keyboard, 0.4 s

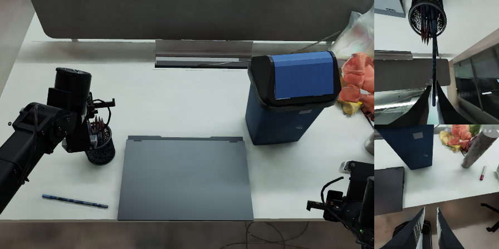R 349 657 266, 13 74 65, 98 -1 -19, 24. L -241 609 486, -18 65 74, -98 -5 -19, 7. Camera 856, 2 82 57, 100 -3 0

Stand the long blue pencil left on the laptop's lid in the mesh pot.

L> d3 f66 x7
